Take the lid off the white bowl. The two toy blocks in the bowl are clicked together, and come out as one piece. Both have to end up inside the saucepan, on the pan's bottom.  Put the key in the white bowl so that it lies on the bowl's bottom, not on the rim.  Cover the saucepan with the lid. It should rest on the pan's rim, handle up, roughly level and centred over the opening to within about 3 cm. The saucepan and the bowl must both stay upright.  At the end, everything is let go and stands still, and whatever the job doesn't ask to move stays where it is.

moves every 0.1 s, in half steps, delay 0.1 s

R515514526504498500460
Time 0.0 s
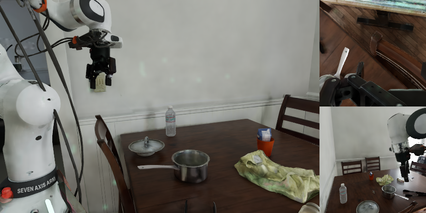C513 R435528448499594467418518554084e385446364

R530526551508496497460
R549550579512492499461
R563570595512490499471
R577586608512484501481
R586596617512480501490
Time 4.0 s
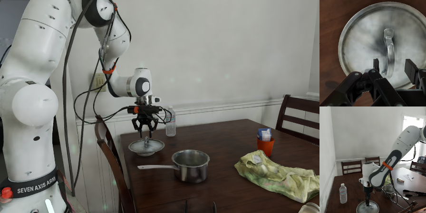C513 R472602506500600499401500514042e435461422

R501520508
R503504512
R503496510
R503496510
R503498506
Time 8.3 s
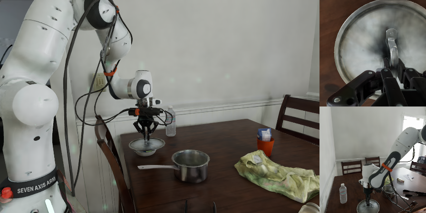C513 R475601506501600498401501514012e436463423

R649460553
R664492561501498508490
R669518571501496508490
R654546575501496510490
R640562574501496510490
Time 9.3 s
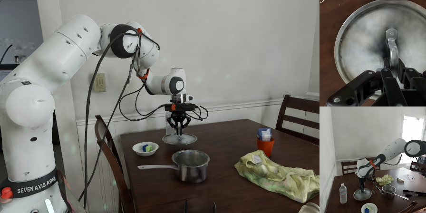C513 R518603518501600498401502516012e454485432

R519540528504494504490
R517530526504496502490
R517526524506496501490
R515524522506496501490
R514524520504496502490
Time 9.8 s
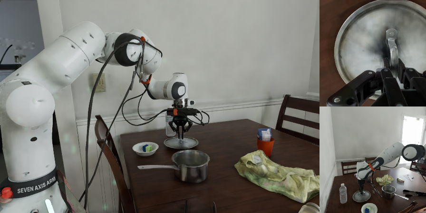C513 R520609520501600499401501516012e456491434

R510526515502494502490
R508528513502494502490
R507524511502494502530
R507520511502496502530
R509514511502496502529
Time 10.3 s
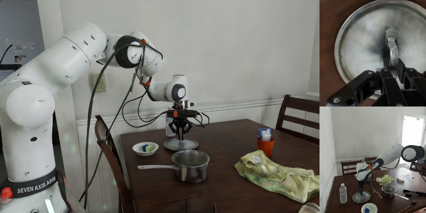C513 R520611520501600499401501516018e456492434

R509514511502496502520
R509516509502496502511
R507518509
R507518507
R505516507
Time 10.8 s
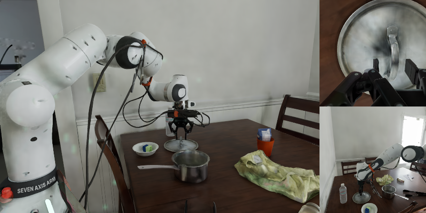C513 R520611521501600499401501515042e456493434

R503510506
R500502504
R498496502
R496494500
R496494498
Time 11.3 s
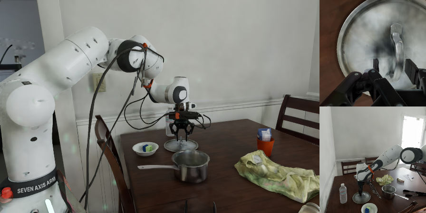C513 R521613522501600500401501514042e457496435

R496496496
R496498496
R496498496
R496498496
R496498496
R497498494
R497498494
R497498494
R497498494
R498498496
R498496496
R498496496
R498496496
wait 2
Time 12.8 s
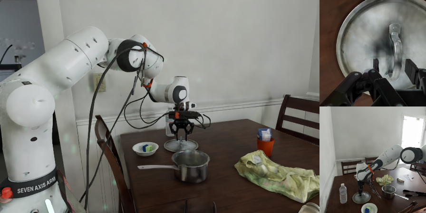C513 R521613522500600500401500514042e457495435

hold
hold
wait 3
R498476496498500502500
R493450491496500504500
R468416486498482502514
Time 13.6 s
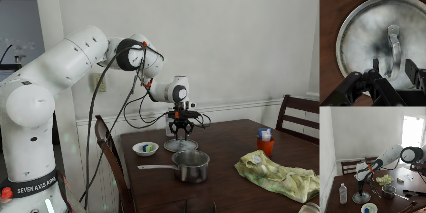C513 R520612521500600499401500514042e456493434

R446392484502462500514
R407406477504438498511
R377430466505422495500
R363466452504412496500
R360492442503406494500
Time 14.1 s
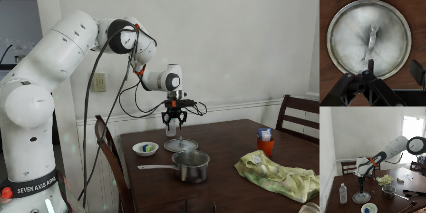C513 R508597520499600501401499485056e451479429

R364506437501406494500
R368508439503410494500
R385510449503424494500
R400512457503436494500
R432522468502452496500
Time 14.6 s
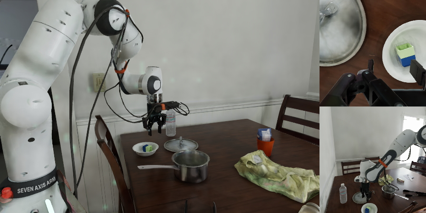C513 R482599510499600500422499438056e444466422

R455532475502464496500
R483524492502478498500
R498512504504486496500
R508500517505490495500
R511496523507492495500
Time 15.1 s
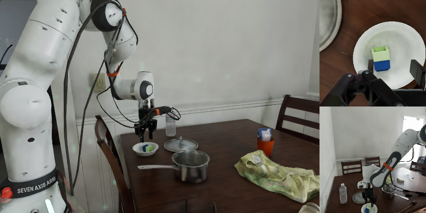C513 R473604503498600497432496427056e442464420

R511496525507492495500
R511496523507492495500
R506498519506494497500
R504500516
R501502510
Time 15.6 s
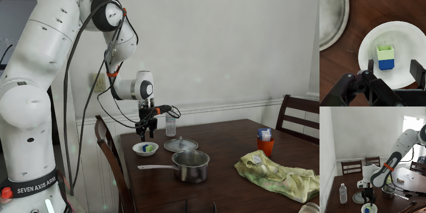C513 R475604505500600499434500425056e442464420

R501504508
R501504506
R501504506
R503504506
R502502504
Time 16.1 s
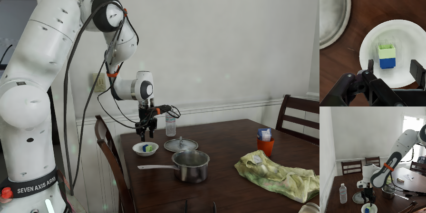C513 R474604505500600500435500424056e443464420

hold
hold
hold
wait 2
R496520504502490498500
R495540511504480498500
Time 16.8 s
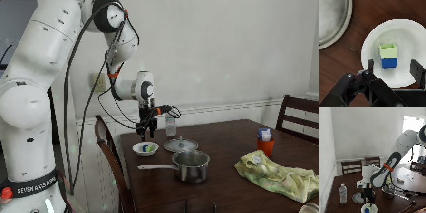C513 R475604506500600500435500424056e443465421

R493560511504482498500
R491572507502488500500
R492570499500494502500
R495560493496498502500
R500538496
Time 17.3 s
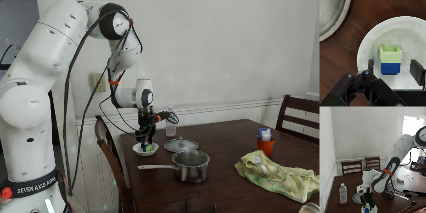C513 R473614506500600501442501419056e447470423

R504518500
R504506504
R506500503
R506500501
R504500500
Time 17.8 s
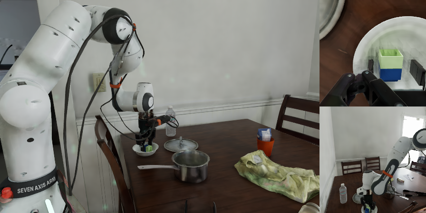C513 R472618506498600500442499419056e448472425

hold
hold
hold
hold
hold
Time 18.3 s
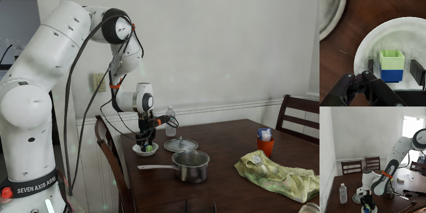C513 R473618506500600500442500418056e448472426

hold
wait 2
R500496498500502500460
R500496498500502500460
R500498498500502500460
R498498498500502500460
